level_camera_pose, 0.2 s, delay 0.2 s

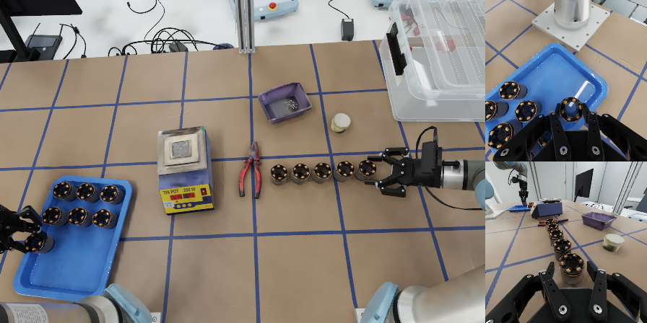R 320 753 306, -84 46 27, 31 1 95, 72. L -595 718 106, 24 93 -29, -77 0 -63, 50. Camera 793, -5 91 41, 100 6 0
R580688326416546527531501595072 L351679276524593471423500437050

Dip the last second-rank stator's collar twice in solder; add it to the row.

R582680326416546527531500595073 L351672277524593471423500437010
